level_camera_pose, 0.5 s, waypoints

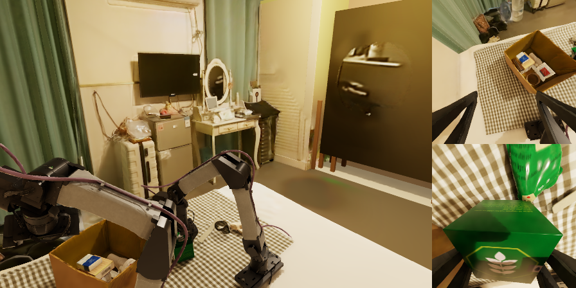R -140 717 867, 1 100 -2, 94 0 34, 76. L -414 410 530, -40 76 51, 86 13 49, 89. Camera 772, 0 32 95, 100 0 0
R465679467501600498594500534076 L396603383460576551586513549089

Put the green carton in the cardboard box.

R465667467501600498594499534070 L396603383460576551586513549090
